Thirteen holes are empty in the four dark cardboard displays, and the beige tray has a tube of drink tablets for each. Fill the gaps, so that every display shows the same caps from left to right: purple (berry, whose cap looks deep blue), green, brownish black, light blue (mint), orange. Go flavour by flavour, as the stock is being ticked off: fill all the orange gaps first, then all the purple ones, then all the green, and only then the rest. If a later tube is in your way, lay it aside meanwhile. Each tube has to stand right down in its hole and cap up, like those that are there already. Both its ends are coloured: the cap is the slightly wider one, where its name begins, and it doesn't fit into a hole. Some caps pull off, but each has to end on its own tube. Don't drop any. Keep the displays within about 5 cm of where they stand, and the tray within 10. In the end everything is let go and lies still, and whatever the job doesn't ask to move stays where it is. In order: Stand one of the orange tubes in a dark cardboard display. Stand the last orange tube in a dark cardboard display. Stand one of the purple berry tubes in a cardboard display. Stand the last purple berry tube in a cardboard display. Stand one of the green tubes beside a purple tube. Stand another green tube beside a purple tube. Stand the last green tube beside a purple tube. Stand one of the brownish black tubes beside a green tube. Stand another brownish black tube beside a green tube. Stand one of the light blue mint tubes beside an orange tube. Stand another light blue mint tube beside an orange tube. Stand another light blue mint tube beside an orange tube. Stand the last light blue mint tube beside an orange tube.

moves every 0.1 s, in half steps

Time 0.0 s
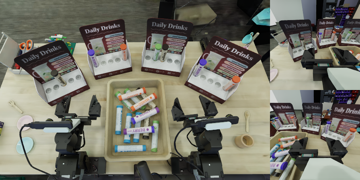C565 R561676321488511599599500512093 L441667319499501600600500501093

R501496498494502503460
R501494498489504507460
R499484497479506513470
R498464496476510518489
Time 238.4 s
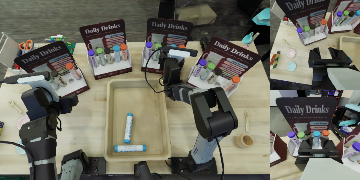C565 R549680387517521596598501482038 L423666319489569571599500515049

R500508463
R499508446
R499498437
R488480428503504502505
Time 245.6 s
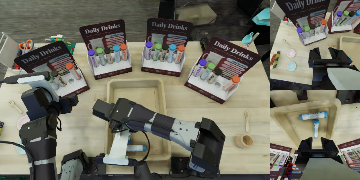C565 R486687295502600509400501508042 L423666319489569571599500515049

hold
R496496502
R495496501
R495496501
R495496501
R495496501
R495496501
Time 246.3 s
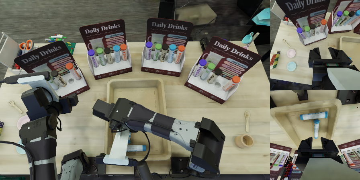C565 R486687294502600509400501507042 L423666319489569571599500515049

R496498502
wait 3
R497512498
R495526497
R494554490499502502500
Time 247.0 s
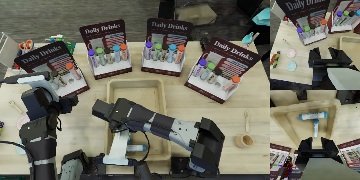C565 R485688294501600509400501507042 L423666319489569571599500515049

R496574486
R498570487498504499500
R491558492500506504500
R487548495500508507500
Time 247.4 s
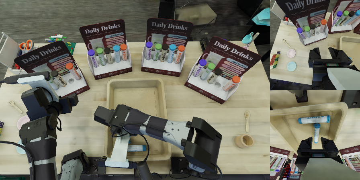C565 R486698292503600508400503506042 L423666319489569571599500515049

R493544492501508505500
R493538492500508504500
R495534493500508504500
R499530495498508503500
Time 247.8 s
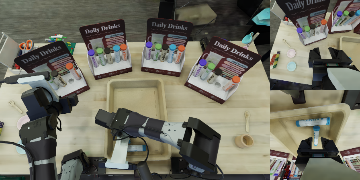C565 R485702292502600508400502507042 L423666319489569571599500515049

R501530494499506502500
R502528492499506502500
R503528490499506502500
R504528489499506502500
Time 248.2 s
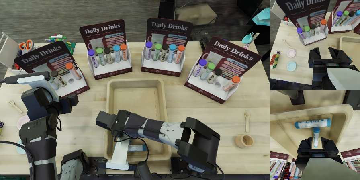C565 R485705291502600509400501508042 L423666319489569571599500515049

R504522493499506502500
R503518495
R502512497
R505512496
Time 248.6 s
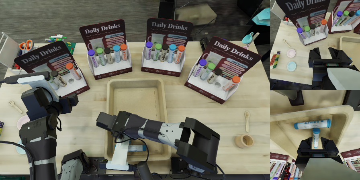C565 R485706291501600509400500508042 L423666319489569571599500515049

R506512494
R507512495
R505510496
R502506497
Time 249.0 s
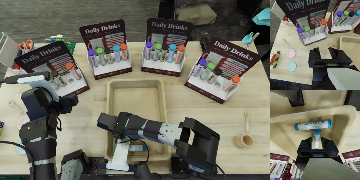C565 R486708290502600509400501510042 L423666319489569571599500515049

hold
hold
hold
hold
hold
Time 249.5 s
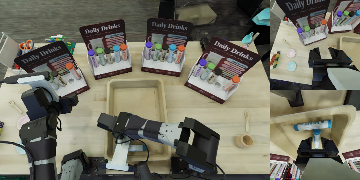C565 R486708290501600509401500511042 L423666319489569571599500515049

R499500497498500499467
R501500498498500499467
R500500500498500499483
R500498500498498499485
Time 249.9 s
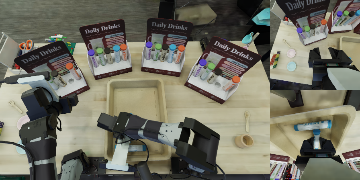C565 R486708290501600508401500511025 L423666319489569571599500515049

R500498500498498499485
R500498500498500499485
R495464501501500503490
R491430504503500506490
R498408515508506509490
R506396529515512511490
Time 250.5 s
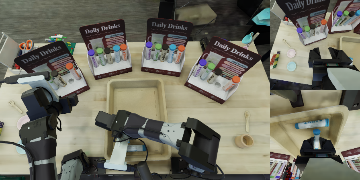C565 R485702290501600508401500511025 L423666319489569571599500515049

R521422535516520512490
R528452539518526513490
R534470545521536516490
R537476547521542519490
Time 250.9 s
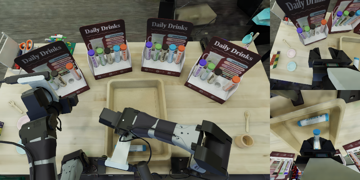C565 R490697293498599511402496521025 L423666319489569571599500515049

R530460552526546527490
R524444555530548531490
R523438560533550535490
R528440560533550535490
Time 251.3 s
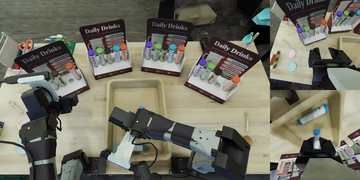C565 R496692297491597521410483540025 L423666319489569571599500515049

R532446560532552532490
R532448560532552532490
R531448562533552535490
R534446561535552536490
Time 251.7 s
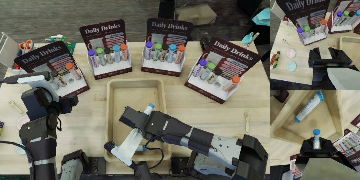C565 R504687301487594532423470556025 L423666319489569571599500515049

R536446562536552537490
R534444561536552537490
R536446562535552539490
R537446560537554540490
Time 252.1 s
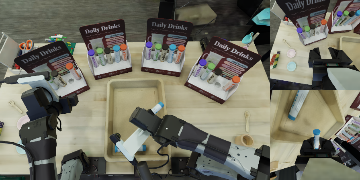C565 R512684305484588544441455567025 L423666319489569571599500515049

R539446560537554540490
R539446560537554540490
R541448561539554541490
R542450559539554541490
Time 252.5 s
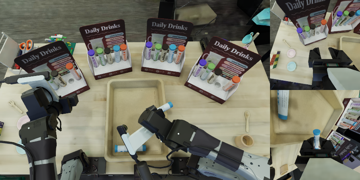C565 R521682308485581556463443573025 L423666319489569571599500515049

R543452557539554541490
R543450557539554544490
R543450557541554545490
R544452556541554545490
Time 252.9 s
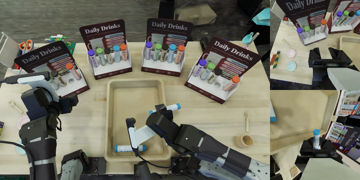C565 R529681311488574567486432572025 L423666319489569571599500515049

R547450555541556545490
R548448553543556546490
R552442551545556547490
R554440550545556547490
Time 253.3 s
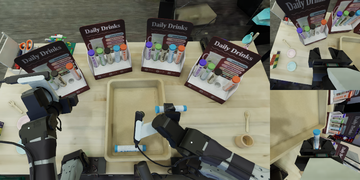C565 R537681314494565576511425565025 L423666319489569571599500515049

R557434549545556547490
R559432546545556547490
R561432542546554545490
R563432539546554545490
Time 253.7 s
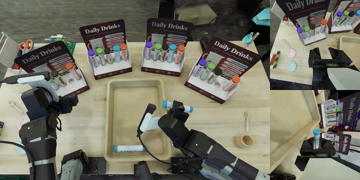C565 R546679316503556583535422552025 L423666319489569571599500515049

R565430535547554543490
R566428534548554544490
R568428530548554544490
R570428527548556544490
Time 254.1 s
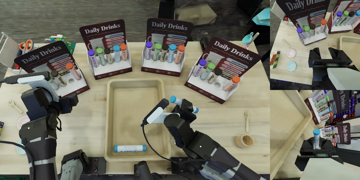C565 R555677317513548587555423534025 L423666319489569571599500515049

R571428525548556544490
R571428520548554544490
R575428518551554543490
R575428514551554543490
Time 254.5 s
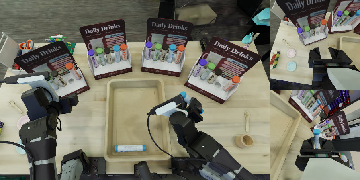C565 R563674318526540588570430512025 L423666319489569571599500515049

R574430513552554542490
R576430509552554542490
R577432507553554540490
R576430505555554541490
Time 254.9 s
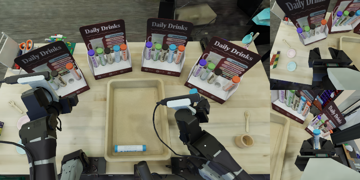C565 R572671318539534586579440488025 L423666319489569571599500515049

R577432503556552539490
R576432500556552539490
R576436500557552537490
R574436499557552537490
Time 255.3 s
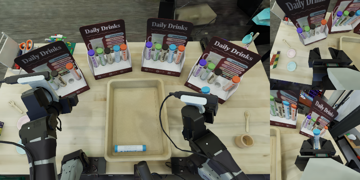C565 R581669317552528581582456463025 L423666319489569571599500515049

R573434501560552537490
R572436503559550534490
R572434507562550533490
R571430509567548532490
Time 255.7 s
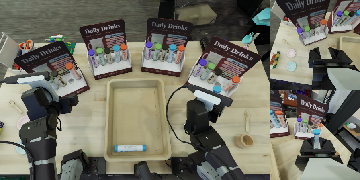C565 R590669318565527572576471442025 L423666319489569571599500515049

R564430521565542528490
R554428531563536523490
R540430530557528517490
R525428533553518512490
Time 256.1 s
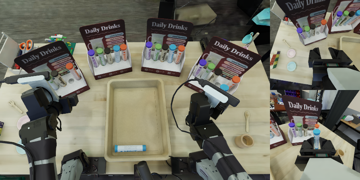C565 R596671321572525564569482430025 L423666319489569571599500515049

R519424532551514508490
R515426530547510506490
R515430527543510506490
R513432521539510504490
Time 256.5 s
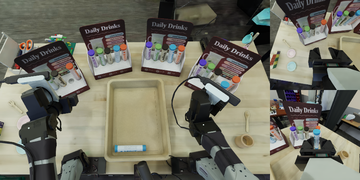C565 R596671325573522565568488428025 L423666319489569571599500515049

R514434520537510503490
R513436521536508502490
R516434521536508502490
R514434515534508501490
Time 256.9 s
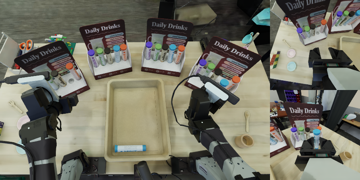C565 R596672327572521565568491428025 L423666319489569571599500515049

R513432510532508500490
R513432505532508500490
R514436504530510501490
R514438504530510501490
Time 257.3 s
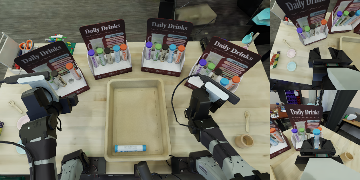C565 R596671328572520566568492428025 L423666319489569571599500515049

R513440501527510502490
R513442501527508502490
R512450500522508501490
R508462498518506501490
